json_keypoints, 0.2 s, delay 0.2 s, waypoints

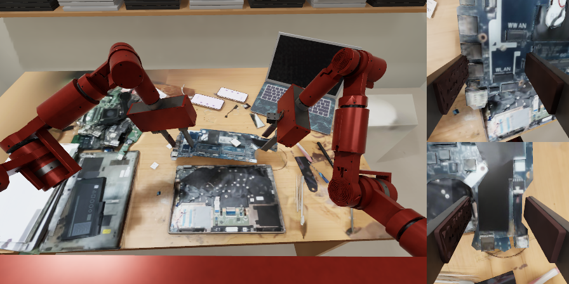R 523 -166 101, 7 33 -94, 98 -20 1, 49. L 508 99 104, 1 -28 -96, -11 -95 28, 52. Base. Head 0 52. Camera 113 0 605, 63 0 -78, 0 -100 0
{"right": {"points": [514.3, -205.0, 213.9, 489.5, -159.0, 100.6, 557.0, -172.5, 101.2]}, "left": {"points": [506.4, 133.1, 219.1, 503.4, 65.1, 114.0, 511.7, 133.6, 93.9]}, "base": [0.0, 0.0, 0.000], "head": [0.000, 0.905]}

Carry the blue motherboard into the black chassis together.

{"right": {"points": [499.3, -205.1, 208.9, 495.3, -163.2, 95.8, 521.2, -168.4, 96.0]}, "left": {"points": [481.4, 133.0, 209.1, 478.6, 66.0, 103.7, 486.6, 132.4, 84.2]}, "base": [-0.2, 0.2, -0.001]}
